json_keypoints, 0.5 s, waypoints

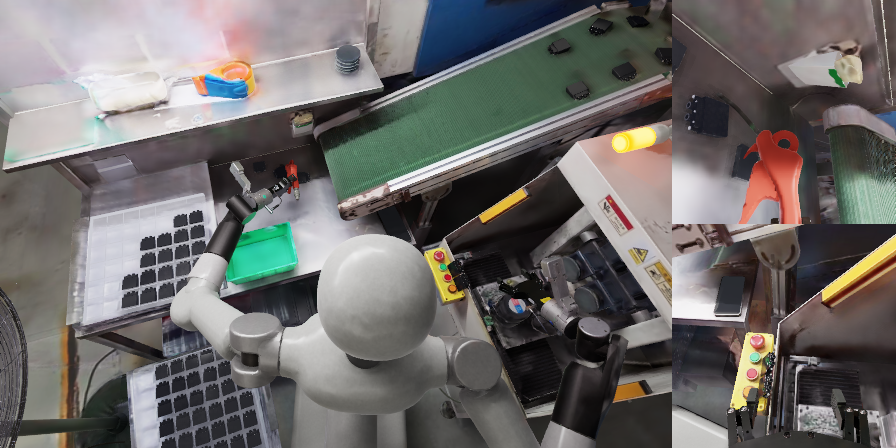R 252 -433 243, 76 29 -58, 37 -93 2, 69. L 639 251 111, 75 -50 -43, 18 -47 87, 21. Camera -117 42 1224, 47 3 -88, 5 -100 -1
{"right": {"points": [160.7, -468.5, 312.7, 235.4, -392.0, 242.2, 268.6, -474.9, 244.0]}, "left": {"points": [548.8, 311.7, 162.5, 642.5, 241.5, 128.9, 635.1, 260.8, 93.2]}}

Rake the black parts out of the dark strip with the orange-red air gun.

{"left": {"points": [543.2, 311.6, 161.0, 635.0, 246.8, 117.6, 631.3, 256.2, 100.4]}}
